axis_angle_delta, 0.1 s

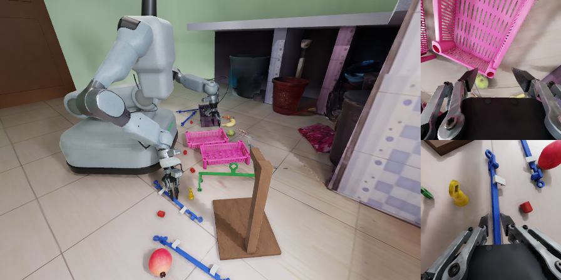R 134 -429 19, 21 -52 -83, -62 -72 30, 26. L 342 269 94, 15 -11 -98, -59 79 -18, 75. Camera 328 -1060 712, -2 87 -49, 100 3 0

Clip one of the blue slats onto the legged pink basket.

right position: -0.1 -0.2 -0.1; rotation: -0.63 0.62 0.47 0.2; gripper: 2.2
left position: 5.0 2.0 0.1; rotation: -0.46 0.45 0.76 9.8; gripper: 7.6
